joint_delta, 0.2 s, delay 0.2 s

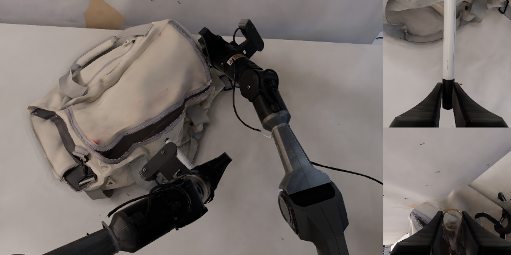R joints 22 157 -148 30 26 36, 653 4 121, 73 51 -45, -14 -53 -84, 23. L joints -54 101 -79 16 51 -106, 298 -3 152, 40 -13 -91, 64 -67 38, 14. Camera 84 -1 895, 41 3 -91, 8 -100 0

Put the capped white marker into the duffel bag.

R499500496491500503477 L500494498501496500486
